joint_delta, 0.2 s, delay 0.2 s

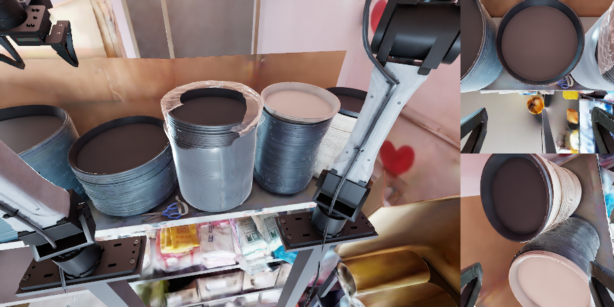R joints -48 96 102 -67 -12 66, 295 -523 528, 47 -21 -86, -81 30 -51, 98. L joints 14 76 98 -84 5 12, 271 300 583, 48 2 -88, 1 -100 -2, 98. Camera -230 1 697, 77 -12 -62, -16 -99 0

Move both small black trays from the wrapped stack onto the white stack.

R493495506473500486501 L500500500500500500501
